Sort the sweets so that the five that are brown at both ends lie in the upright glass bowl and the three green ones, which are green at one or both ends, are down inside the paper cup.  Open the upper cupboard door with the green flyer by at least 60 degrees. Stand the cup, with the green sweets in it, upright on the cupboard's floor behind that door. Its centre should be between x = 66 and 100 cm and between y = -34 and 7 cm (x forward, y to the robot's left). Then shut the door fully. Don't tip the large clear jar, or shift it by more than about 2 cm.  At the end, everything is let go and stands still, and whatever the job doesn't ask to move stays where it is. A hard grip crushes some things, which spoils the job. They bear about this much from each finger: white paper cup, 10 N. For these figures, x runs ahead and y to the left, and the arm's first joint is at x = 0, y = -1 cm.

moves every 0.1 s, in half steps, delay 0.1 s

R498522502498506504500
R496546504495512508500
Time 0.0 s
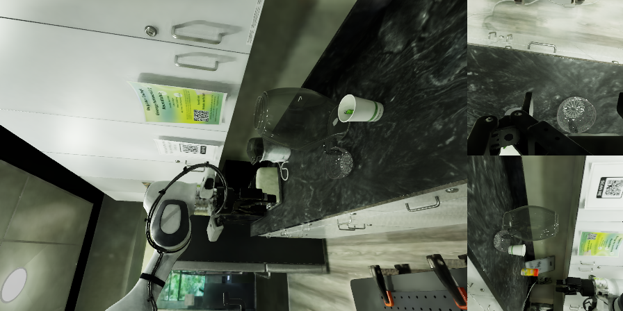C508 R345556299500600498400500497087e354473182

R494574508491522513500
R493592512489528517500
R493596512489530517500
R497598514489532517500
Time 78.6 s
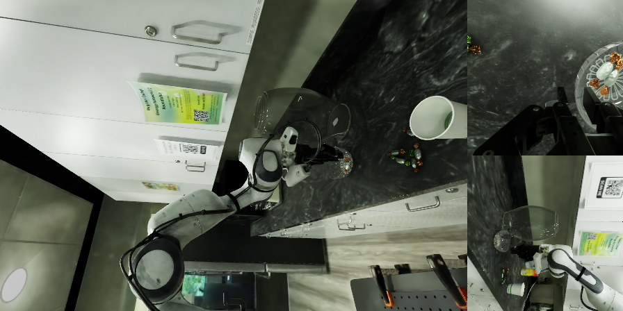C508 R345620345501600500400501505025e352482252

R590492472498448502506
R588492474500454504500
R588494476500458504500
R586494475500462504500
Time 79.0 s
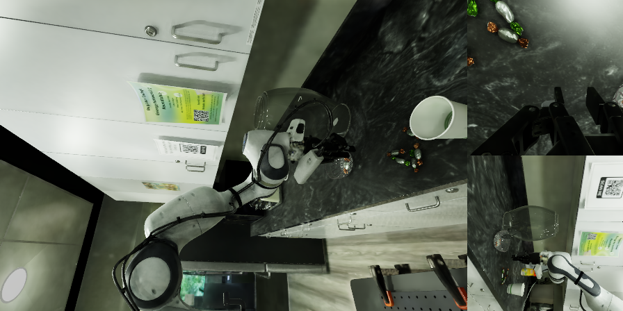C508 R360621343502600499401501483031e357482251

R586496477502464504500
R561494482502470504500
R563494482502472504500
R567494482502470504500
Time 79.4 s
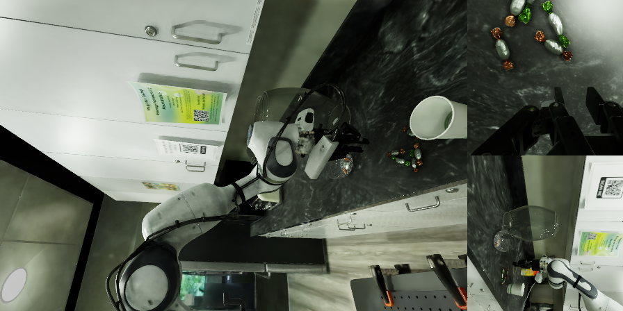C508 R373621340502600499405501470031e361482250

R577496481502468504500
R563496484502474504500
R561502486502474504500
R553508489502476504500
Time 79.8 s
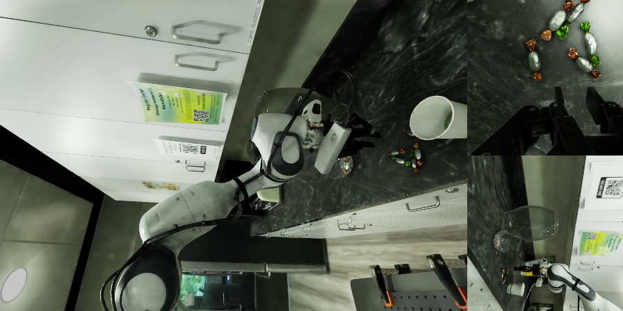C508 R385622338502600499409501459031e364482250

R551514491502476504500
R547516493502480504500
R538516494502482504500
R526520500502486504500
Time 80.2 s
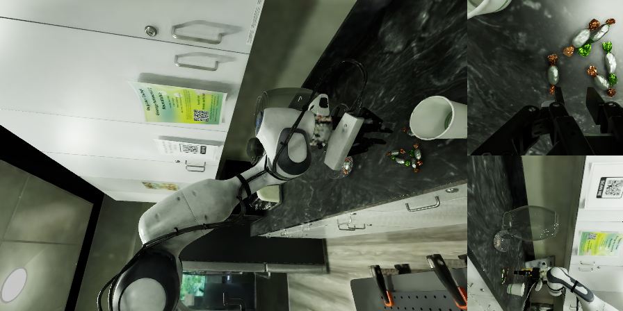C508 R392623336502600499413501451031e367482250

R516522503502488504500
R508524506502490504500
R506524506502492504500
R508522506502494504500
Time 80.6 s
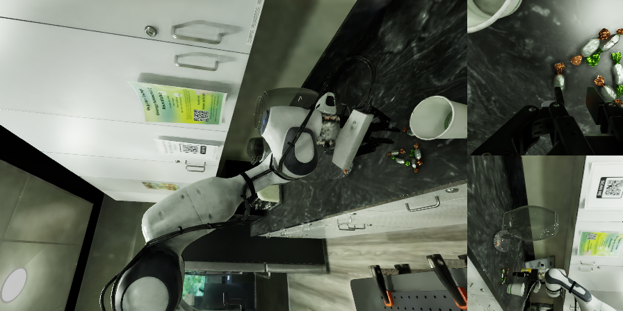C508 R393626335501600499414501449031e368483251

R510522507502494504500
R509518509502494502500
R509512509502494502500
R509508509502494502500
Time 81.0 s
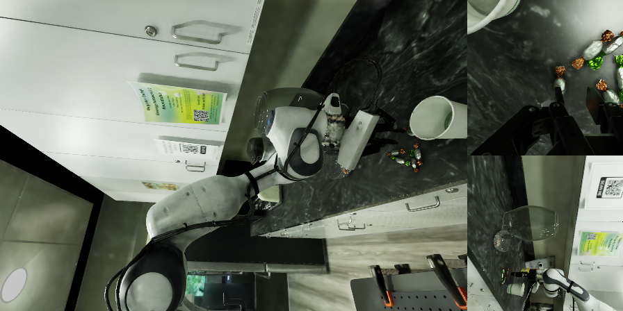C508 R393629335501600499414500449031e369484252

R509504511502494502500
R509502511502494502500
R507502510502494502500
R507502508502494502500
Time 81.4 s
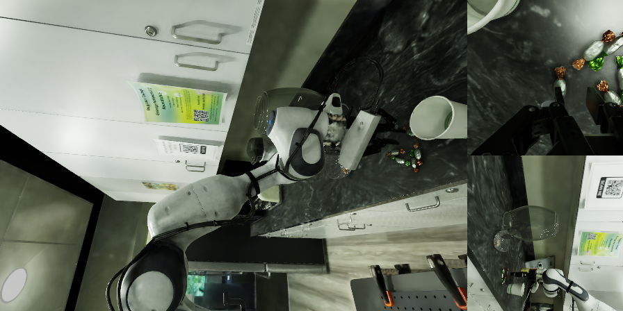C508 R394629335501600499414501448031e369485253

R507502508502494502500
R504502506
R500502506
R494500504
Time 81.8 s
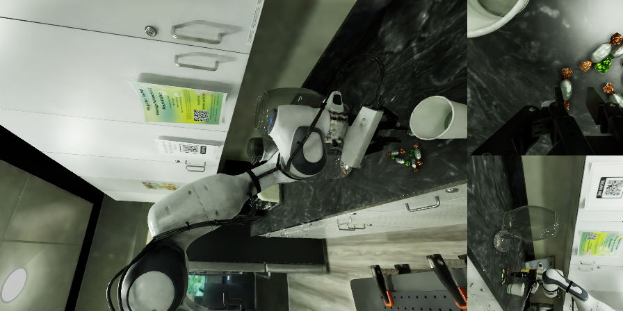C508 R396629336501600500416501446031e370485253

R492500503
R492498501
R496498500
hold
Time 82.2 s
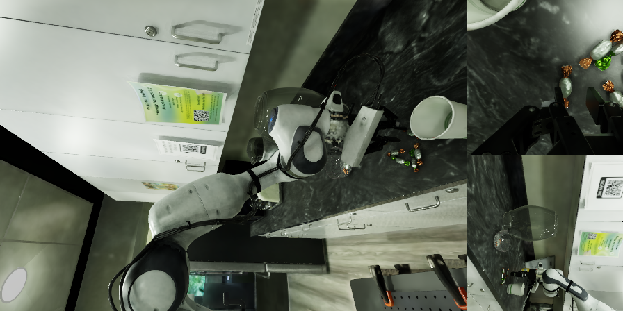C508 R394629337500600500416500446031e370485253

hold
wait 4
R502512502
R506528504
R508536506
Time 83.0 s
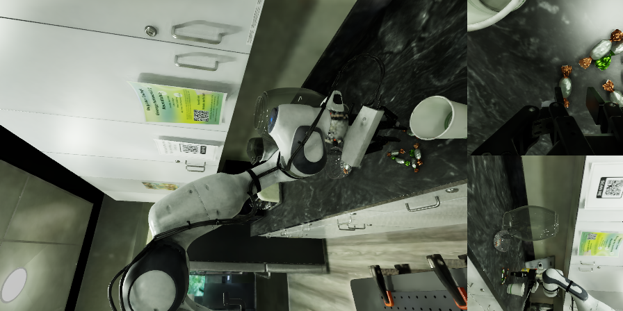C508 R395630336500600500416500446031e371486254

R510542507
R510540507
R510536507
R508528506
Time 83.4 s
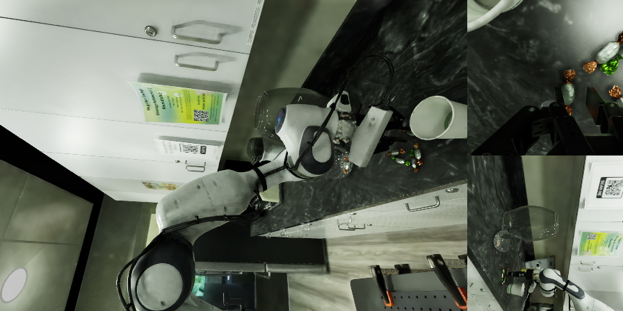C508 R395635337500600500416500446031e372488256

R508522505
R508518505
R508516505
R508514503
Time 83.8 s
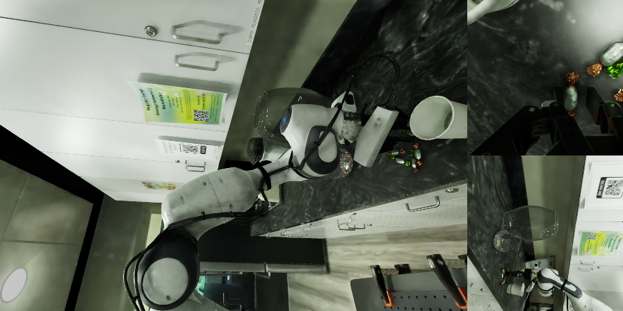C508 R395638337499600500416499446031e372490258

R508510503
R508508503500500498468
R508506503500500498468
R508506503500500498471
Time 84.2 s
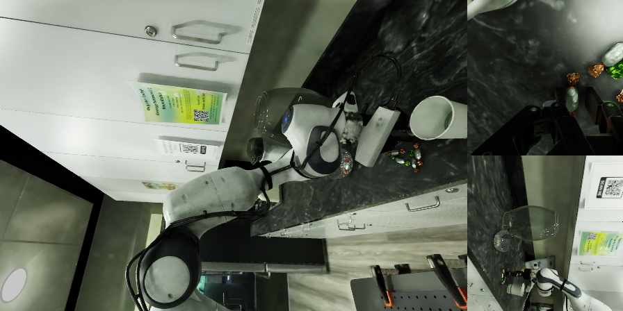C508 R395638337499600500415500447019e373490258

R508506501498500498481
R506506500498500498486
R506506500498500498486
R504506498498500498486
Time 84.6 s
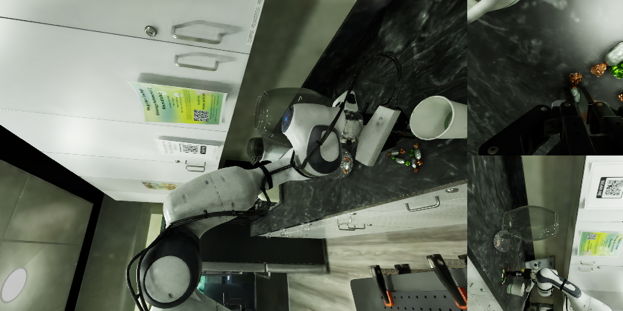C508 R396638338499600500415500447013e373490259

R502506496
R500506496
R500506496
R500506496
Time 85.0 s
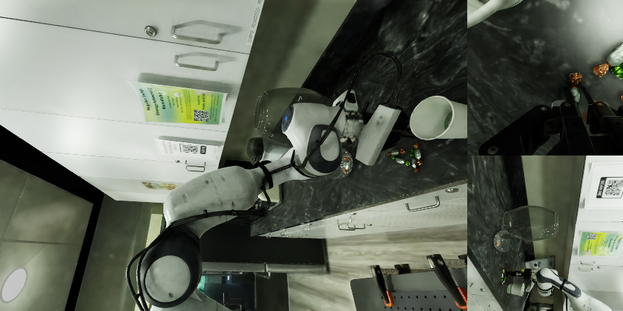C508 R396638338500600500416500446013e373490259

R500484496
R500462496
R500434496
R498406496
R497414492
